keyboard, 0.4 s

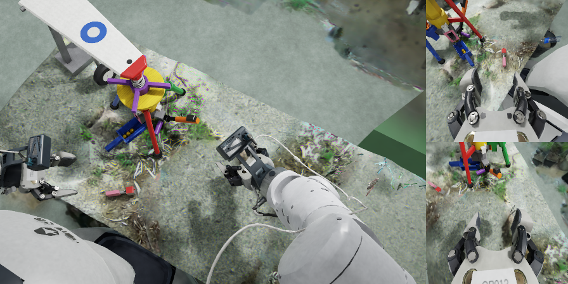R 40 854 281, -55 58 61, 74 0 67, 69. L -313 857 230, 85 52 10, 13 -3 -99, 70. Camera 956, 0 94 34, 100 0 0

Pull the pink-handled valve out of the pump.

R> d5 r5 s5 L> a3 r4 w3
